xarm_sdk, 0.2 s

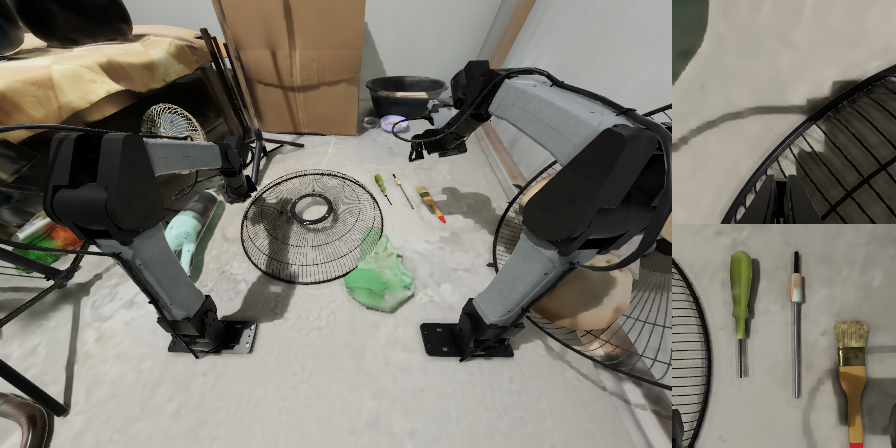R 457 -269 225, 51 11 -85, 22 -98 0, 98. L 419 350 74, 30 30 -90, 63 -78 -5, 6. Camera -69 -3 548, 62 2 -78, 1 -100 -1
right.set_servo_cartesian([456.6, -269.0, 224.7, -179.8, -31.3, 12.4])
right.set_gripper_position(846)
left.set_servo_cartesian([419.4, 349.7, 74.1, -176.8, -25.3, 37.5])
left.set_gripper_position(56)

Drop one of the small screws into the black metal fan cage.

right.set_gripper_position(850)
left.set_servo_cartesian([421.3, 306.5, 112.1, -179.0, -25.7, 29.6])
left.set_gripper_position(16)
